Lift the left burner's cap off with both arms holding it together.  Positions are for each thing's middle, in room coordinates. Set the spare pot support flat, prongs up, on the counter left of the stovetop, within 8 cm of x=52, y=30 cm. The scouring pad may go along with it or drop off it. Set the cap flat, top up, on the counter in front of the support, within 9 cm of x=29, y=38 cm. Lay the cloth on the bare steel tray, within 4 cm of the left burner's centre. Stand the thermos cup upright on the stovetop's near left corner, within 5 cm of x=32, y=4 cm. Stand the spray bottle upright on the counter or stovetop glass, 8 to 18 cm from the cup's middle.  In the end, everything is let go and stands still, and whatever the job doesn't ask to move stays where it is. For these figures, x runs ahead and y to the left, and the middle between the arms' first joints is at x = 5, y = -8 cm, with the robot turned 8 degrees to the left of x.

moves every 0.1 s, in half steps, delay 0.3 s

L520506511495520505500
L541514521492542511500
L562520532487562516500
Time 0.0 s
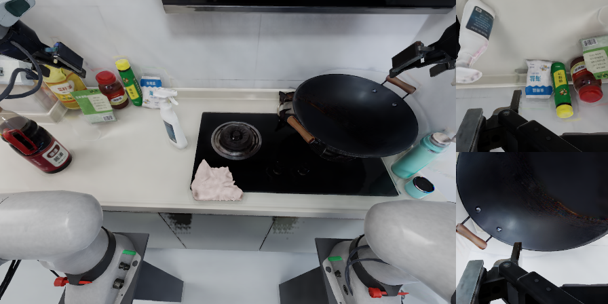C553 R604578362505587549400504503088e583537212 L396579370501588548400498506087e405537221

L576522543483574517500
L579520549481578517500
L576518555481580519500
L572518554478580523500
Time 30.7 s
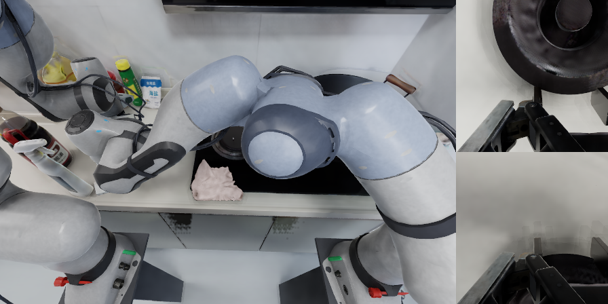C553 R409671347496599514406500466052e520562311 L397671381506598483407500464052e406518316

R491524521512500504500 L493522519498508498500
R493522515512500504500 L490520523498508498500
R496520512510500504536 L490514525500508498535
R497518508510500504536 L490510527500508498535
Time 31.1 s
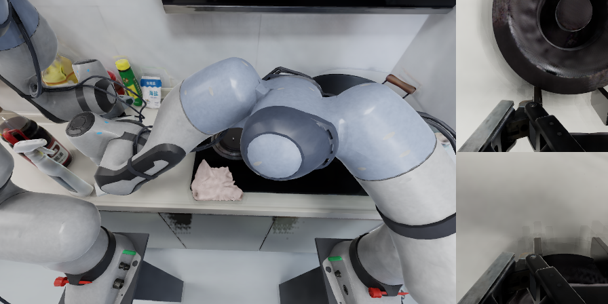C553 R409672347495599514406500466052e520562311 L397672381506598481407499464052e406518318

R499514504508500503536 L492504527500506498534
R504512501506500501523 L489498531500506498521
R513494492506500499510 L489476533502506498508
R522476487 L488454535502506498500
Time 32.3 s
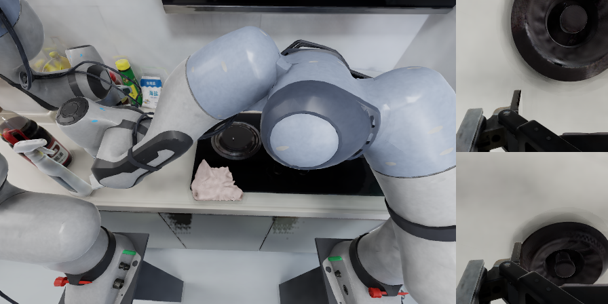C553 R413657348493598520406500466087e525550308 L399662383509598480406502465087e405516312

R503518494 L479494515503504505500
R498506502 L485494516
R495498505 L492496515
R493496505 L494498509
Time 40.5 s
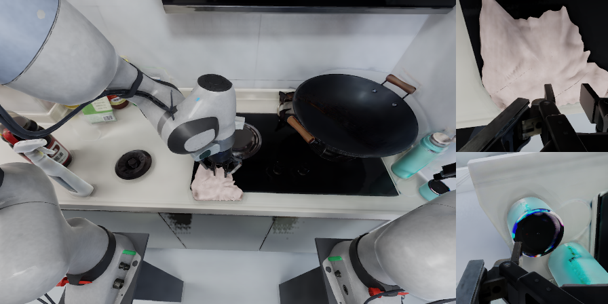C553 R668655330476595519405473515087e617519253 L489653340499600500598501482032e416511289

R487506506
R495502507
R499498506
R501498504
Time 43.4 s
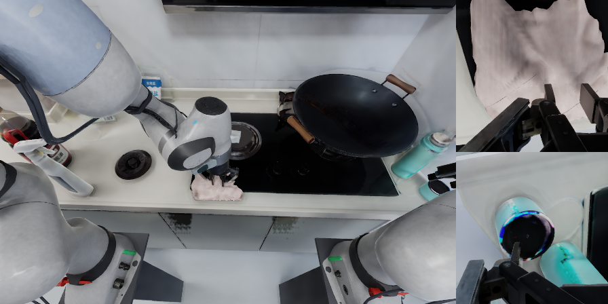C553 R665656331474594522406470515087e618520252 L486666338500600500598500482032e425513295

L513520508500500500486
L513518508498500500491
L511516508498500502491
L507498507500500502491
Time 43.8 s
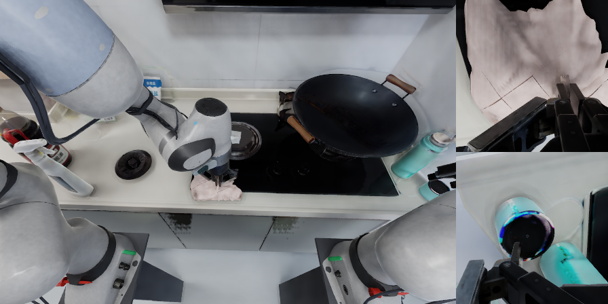C553 R665656331474594522406470515087e618520252 L487667339500600500598500481008e426514296

L503480505
L498462502
L492448497
L489434494
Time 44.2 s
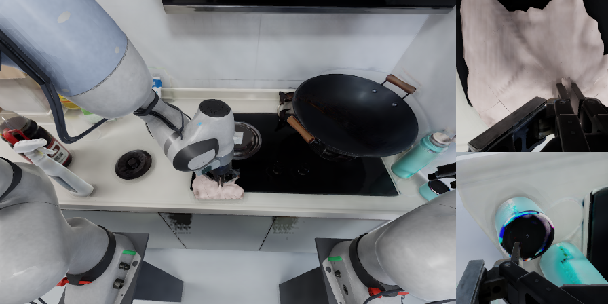C553 R665656331474594522406470515087e618520252 L489668340500600500598500482008e428515297

L485422493
L483432493
L481446491
L479462491
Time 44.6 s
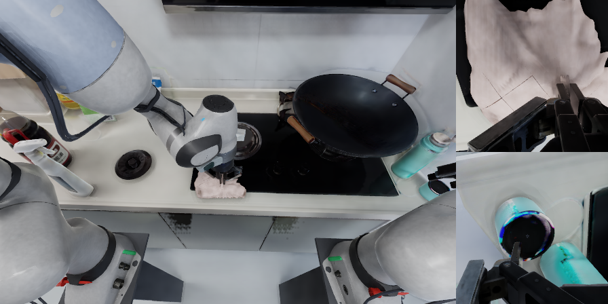C553 R665656331474594522406470515087e618520252 L490664341500600500598500482008e426514296

L478472488
L478478488
L478478488
L479476491
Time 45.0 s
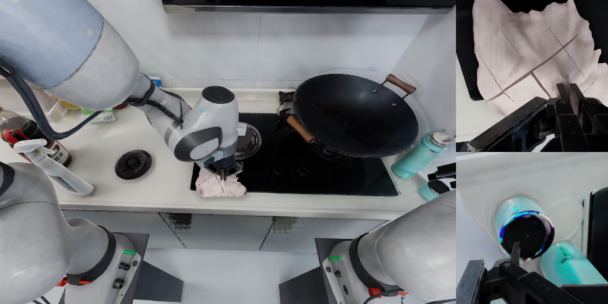C553 R665656331474594522406470515087e618520252 L491660341500600500598500482008e423513293

L485478493
L490482498
L496488501
L499496504
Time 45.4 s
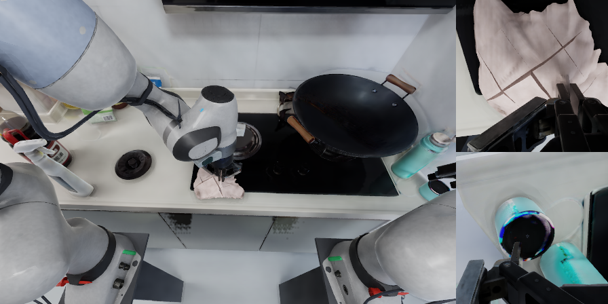C553 R665656331474594522406470515087e618520252 L489659339499600499598501482008e421512292

L501502504
L501506506
L501506506
L501506506
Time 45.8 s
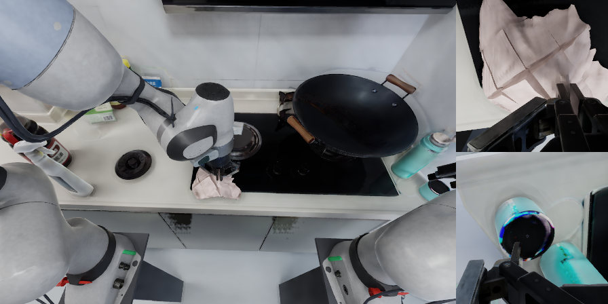C553 R665656331474594522406470515087e618520252 L488657339500600500598500482008e418511290

L501506504
L501506504
L503506505
L503506505
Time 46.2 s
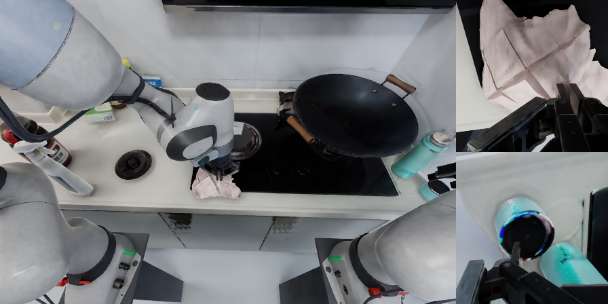C553 R665656331474594522406470515087e618520252 L488657339500600500598500481008e418511290

L503506505
L503506505
L503504505
L506502503
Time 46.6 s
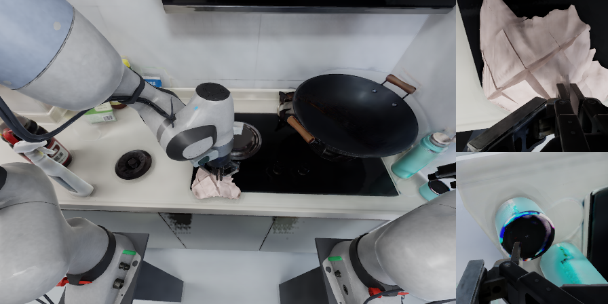C553 R665656331474594522406470515087e618520252 L487657339499600500598501482008e419511290

L506500503
L506500503
L504500503
hold
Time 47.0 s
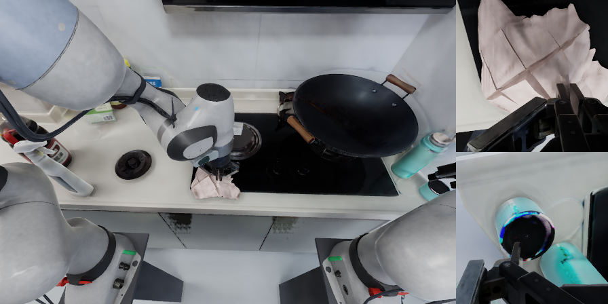C553 R665656331474594522406470515087e618520252 L487657339499600500598501482008e419512291

hold
hold
hold
R515500494 L511498530
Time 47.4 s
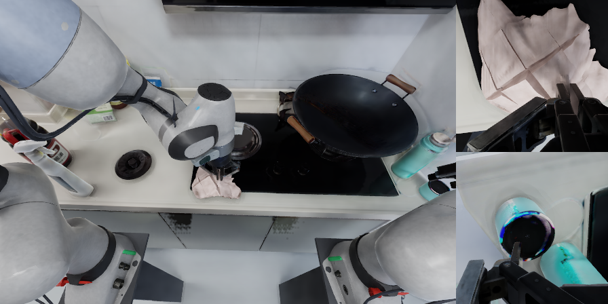C553 R665656331474594522406470515087e618520252 L488658340499600500598501482008e420512291

R530500489 L521498560
R545500483 L530498588
R554498480 L534502605
R553498486 L535506609496504501491
R550498492 L535506609495506503491
R532498501 L535504607495506503491
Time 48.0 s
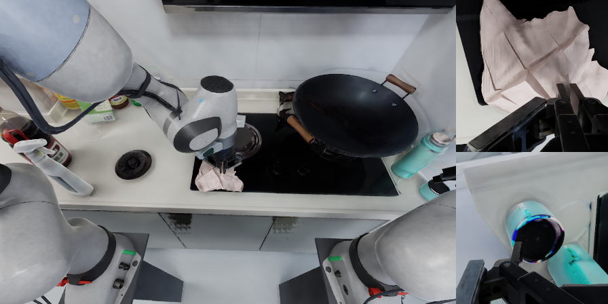C553 R670656328474594522406471516087e619520252 L492656350501600502599499484008e423513295

R517500509 L538502605495506503491
R506500515 L540500604496506501491
R501500516 L540500604494506501491
R501500516 L540502602494506501491
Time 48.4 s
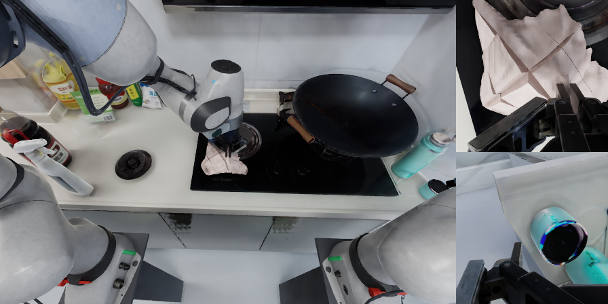C553 R676656325475595521406471516087e620521252 L497657367501600502599500484008e430517303

R501500516 L542504600494504501491
R502500514 L537514581494504501491
R502500511 L534520564494504499491
R503500507 L527530545494506499491e522538550
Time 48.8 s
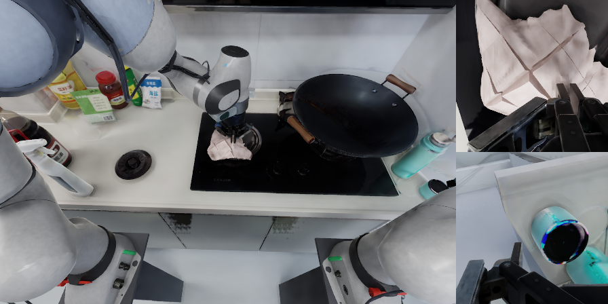C553 R676656325474594521406471516087e621521252 L501657383500600503599501483008e436522311

L523532532492506499491e517536547
L519532523494506499491
L517530521494506499491
L514518512496506499491
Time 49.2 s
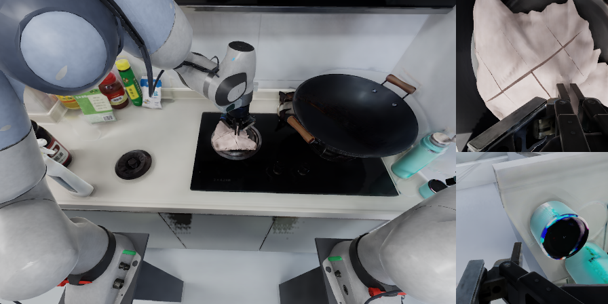C553 R676656327473594522406470515087e622522251 L505661392500600502599501484008e441528318

L513508504496506499491
L510498500496506499540
L509492497498506500540
L507490495498506500540
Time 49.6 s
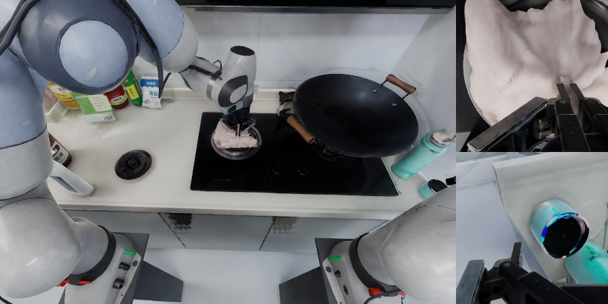C553 R676656327473594522406470515087e622522251 L506666395499600501599501484008e442531323

L507490493498506500540
L505492493496506499540
L501494494496504499540
L497498493498502500529
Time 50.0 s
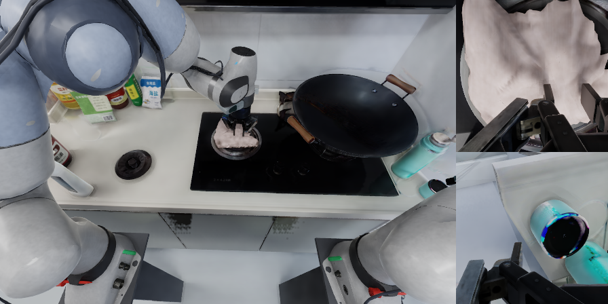C553 R676656327473594522406470515087e622522251 L507666396500600501599501483046e443532323

L497498495498500500516
L499498496
L499498496
L501496496
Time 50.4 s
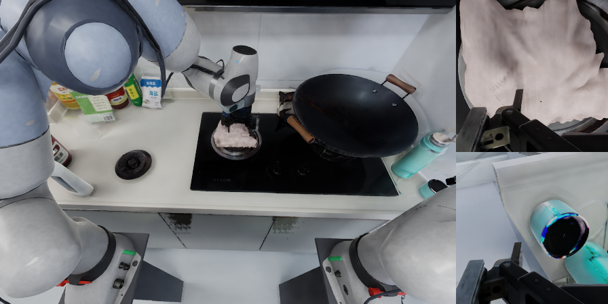C553 R676656327473594522406470515087e622522251 L507665395499600500598501481087e443532323

L500496498
L500496498
L500496498
L500496498
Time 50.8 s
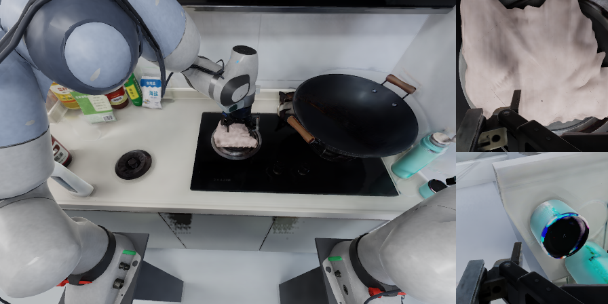C553 R676656327473594522406470515087e622522251 L507666395499600500598501481087e443532323

L500496498
L500470498
L500446498
L508408501
L513382506
L540406519496482485500e471480493
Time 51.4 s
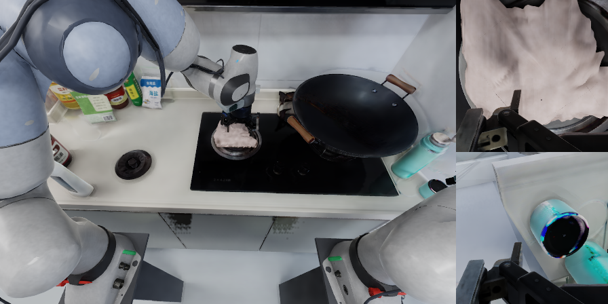C553 R676656327473594522406470515087e622522251 L507663395499600499598501482087e441531322

L560444528490462472500e481502517
L580494541486446463500
L588532555484438463500
L605552568486436461500
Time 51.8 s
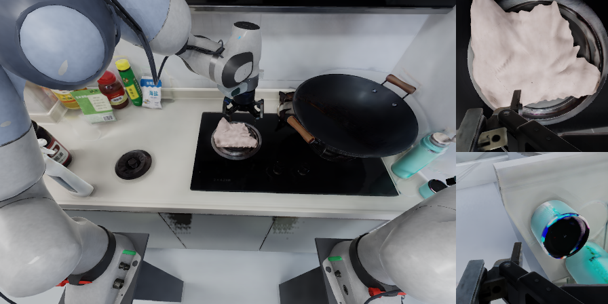C553 R676656327474594522406470515087e622522251 L512647396506600498599493487087e438527320

L615560575486434461500
L622562583487444468500
L623560591490454474500
L609552589493466483500
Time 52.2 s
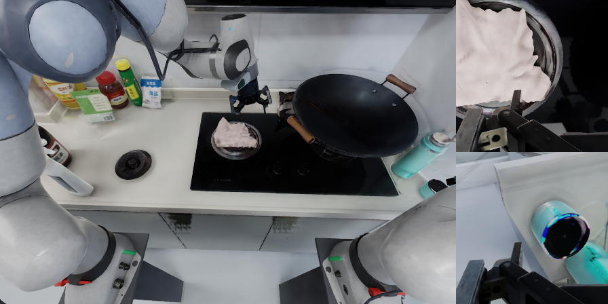C553 R676656327474594522406470515087e622522251 L524648402528596494595473517087e438531326

L596546582496472487500
L567536562497480491500
L544528540499486496500
L527522523498490498500
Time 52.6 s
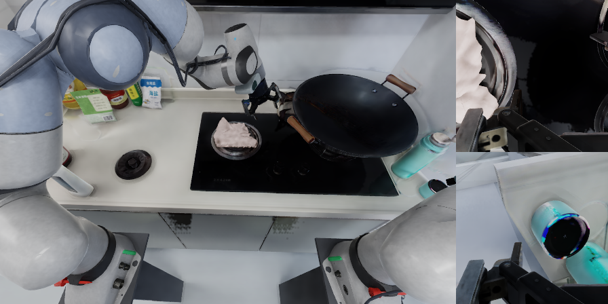C553 R676656327474594522406470515087e622522251 L538653412540592495587464534087e443541333

L518518513500490500500
L515516510500492500500
L513516508500492500500
L513518508500494500500
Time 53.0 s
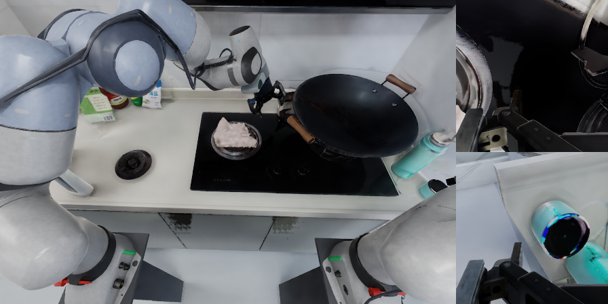C553 R676656327474594522406470515087e622522251 L542655416542591496585462537087e445546337

L511516508
L507512507
L503506507
L499500506
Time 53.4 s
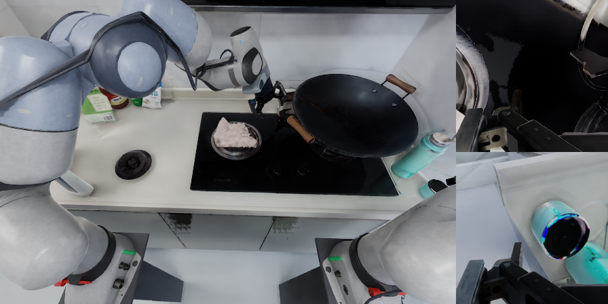C553 R676656327474594522406470515087e622522251 L543656416542591495584463539087e446548337

L495496503
L494496501
L494496499
L494498497
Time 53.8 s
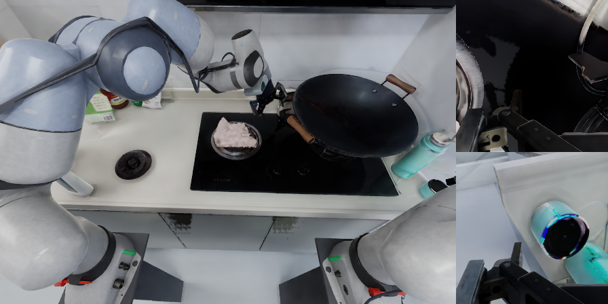C553 R676656327474594522406470515087e622522251 L544657417543590496584462540087e447549338

L496498497
L496498497
L496496497
L496496497
L496496497
R498512502 L517506507500498502500
R495524505 L540514517500496502500
R493534507 L561524526500494502500
R494540511 L576536533500492502500
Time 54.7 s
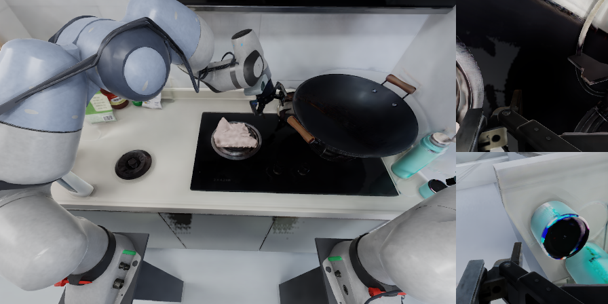C553 R676656327474594522406470515087e622522252 L544657417542591497584462540087e448550338

R493542515 L573546536498494502500
R495542517 L567552539
R495542517 L554550539
R495540519 L543546537
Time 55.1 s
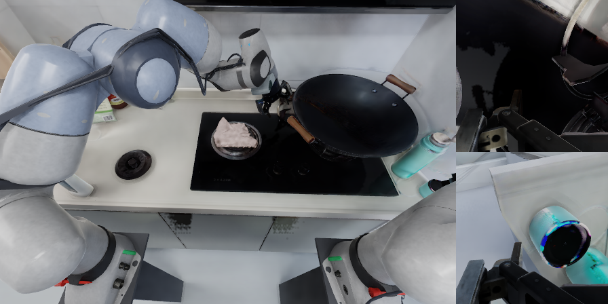C553 R674660327473594521406470515087e624523253 L553658419542591499582462543087e452555338

R497534518 L529536531
R497530518 L522534526
R499526516 L517530519
R499524516 L514530516
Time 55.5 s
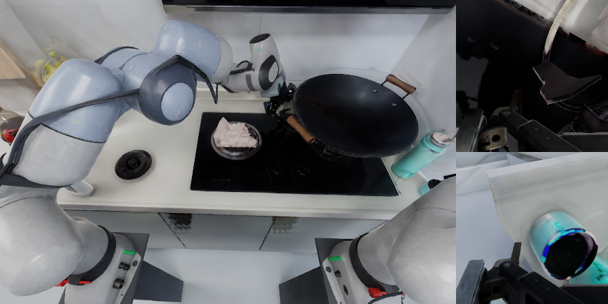C553 R673665327474594520406470515087e627524254 L560663422542591499582462544087e456565340

R501522516 L510526514
R501520516 L508528511
R502520514 L506528511
R502522514 L505530509
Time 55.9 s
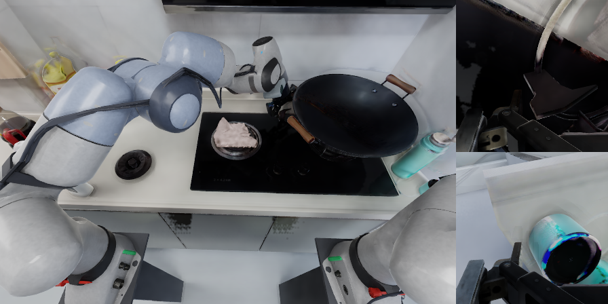C553 R673667328473594520406470515087e629525254 L562666424543590499582462544087e458571341

R502520514 L505530509
R502518514 L500526510
R502514514 L498520510
R504512513 L496516510
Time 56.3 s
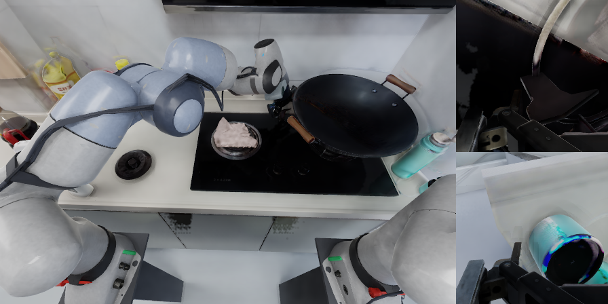C553 R672668328473594520406470515087e630525254 L564668424543590499582462544087e459574341

R504512511 L496514510
R504512511 L495514507
R502510511 L495514507
R501508508 L497514508
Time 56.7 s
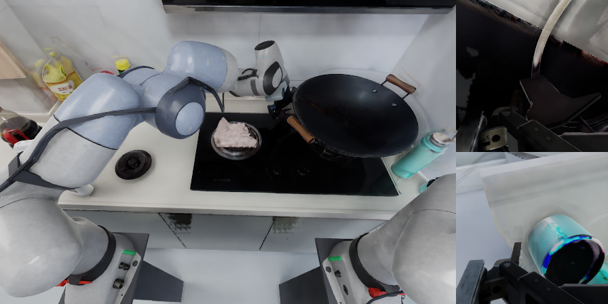C553 R672669328474594520406470515087e631526254 L564668424543590499582462544087e459575341

R503504507 L499510508
R506500503 L499504506
R506496501
R506496499
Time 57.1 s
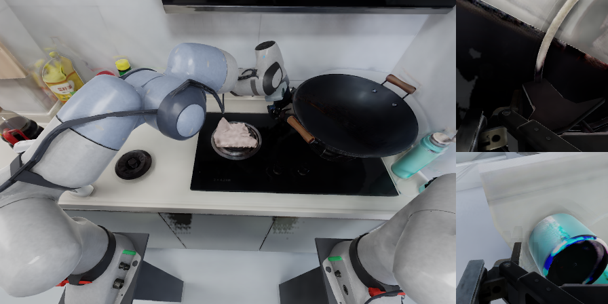C553 R672671330473594522406470515087e632528253 L564670425541591499582463544087e459577341

R504496499 L498496500
R502496498 L498496498
L498498498
R499498496 L499498496
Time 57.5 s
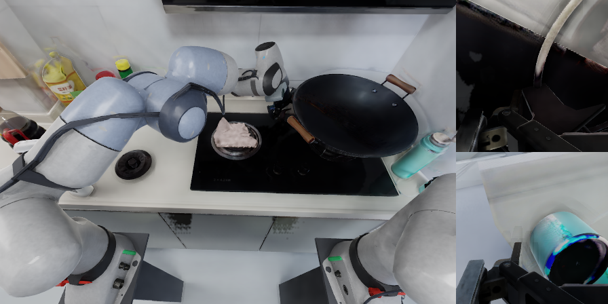C553 R672671330474594523406470515087e633528253 L564671425542591499582463544087e459579342

R499498496 L499498496
R499498496 L499498496
R499498496 L499498496
R499498496 L499498496
R499498496 L499498496
R499498496 L499500496
R499498496 L498500498
hold
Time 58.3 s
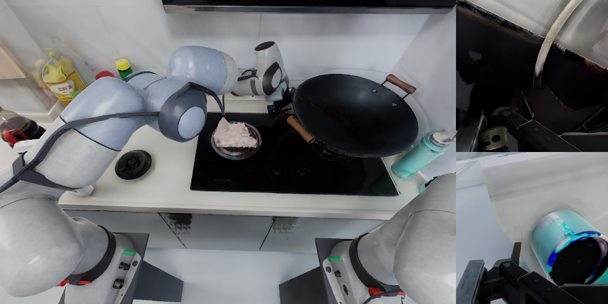C553 R673671330474594523406470515087e633528253 L564670425542591499582463544087e459579342

hold
hold
hold
hold
